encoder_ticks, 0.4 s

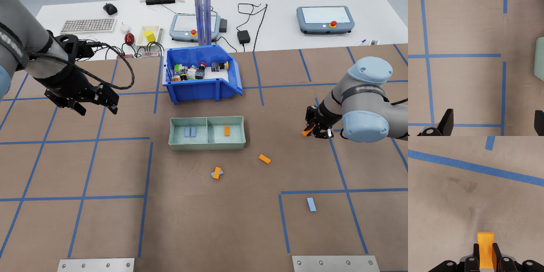R joints 74 -71 116 -134 -91 61, 529 -391 46, -1 1 -100, -98 -20 1, 18. L joints -84 -92 -100 -79 90 7, 509 294 275, 0 0 -100, -2 -100 0, 89. Camera 226 -14 696, 42 4 -91, -2 -100 -5
2887,1241,3363,519,1017,2741,18,1091,1004,915,1154,3073,2124,89

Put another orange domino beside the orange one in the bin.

3011,1172,3317,631,1016,2622,0,1091,1004,915,1154,3073,2124,89
